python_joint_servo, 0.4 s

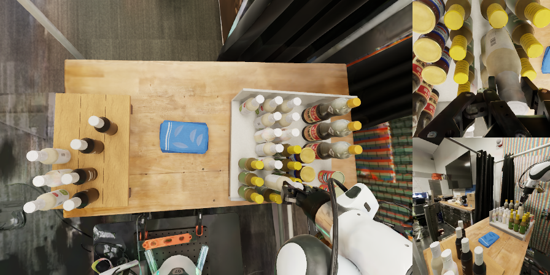R joints 2 -30 -43 -134 -10 123 -30, 367 -316 300, 26 1 -97, 6 100 3, 30. Camera 452 7 912, 8 -14 -99, -2 -99 14
arm.servo_j([0.040, -0.526, -0.742, -2.342, -0.183, 2.150, -0.524])
arm.gripper.move(0.030)

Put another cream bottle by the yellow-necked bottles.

arm.servo_j([0.068, -0.435, -0.825, -2.484, -0.180, 2.388, -0.576])
arm.gripper.move(0.000)
